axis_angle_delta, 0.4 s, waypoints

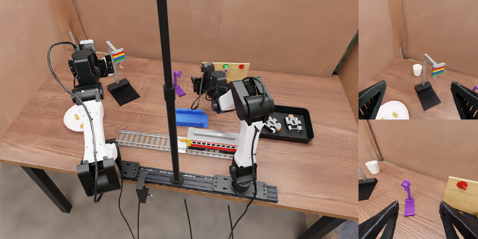R 438 -30 175, 82 55 -18, 55 -83 -3, 55. L 241 347 365, 92 35 -16, 36 -93 2, 89. Camera -472 -96 919, 65 11 -75, 17 -99 0

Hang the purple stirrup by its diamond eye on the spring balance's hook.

right position: 1.7 4.2 -2.5; rotation: -0.18 -0.29 0.94 4.6; gripper: 5.4
left position: -0.1 0.1 0.9; rotation: 0.42 -0.86 0.29 1.2
